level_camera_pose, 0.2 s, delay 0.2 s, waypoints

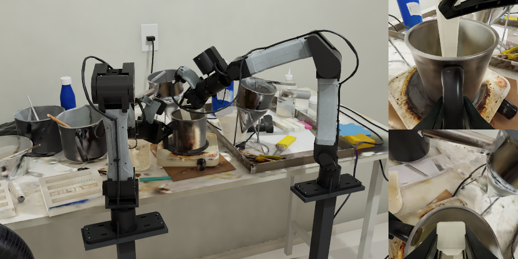R -35 472 1359, -65 58 50, 42 -28 86, 23. L -87 546 1305, 68 29 67, 70 -2 -71, 17. Camera 675, 0 38 92, 100 0 0
R491618590435558550542472586023 L478636576568529567570498429017

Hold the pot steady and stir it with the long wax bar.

R498617593428554543547493588000 L478636576568529567570498429000
